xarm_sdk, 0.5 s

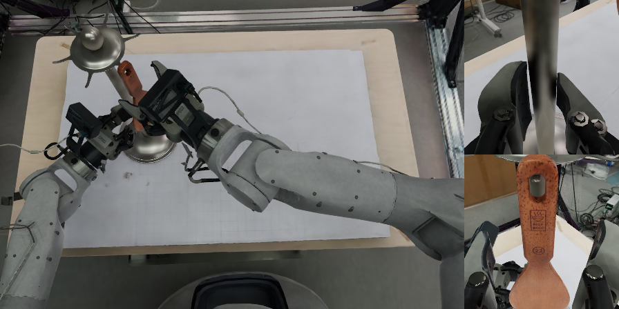R 488 200 342, 62 79 0, 79 -62 0, 59. L 531 254 143, 74 -67 0, -67 -74 0, 19. Camera 192 54 906, 30 -1 -95, -3 -100 0
right.set_servo_cartesian([488.1, 200.0, 341.9, 80.3, -89.8, 151.5])
right.set_gripper_position(395)
left.set_servo_cartesian([531.1, 253.7, 143.2, -50.5, -89.7, -171.4])
left.set_gripper_position(129)

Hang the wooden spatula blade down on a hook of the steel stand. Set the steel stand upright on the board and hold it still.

right.set_servo_cartesian([475.2, 183.1, 344.9, 65.3, -89.8, 166.5])
right.set_gripper_position(402)
left.set_servo_cartesian([531.0, 253.7, 141.9, -118.8, -89.8, -103.1])
left.set_gripper_position(402)
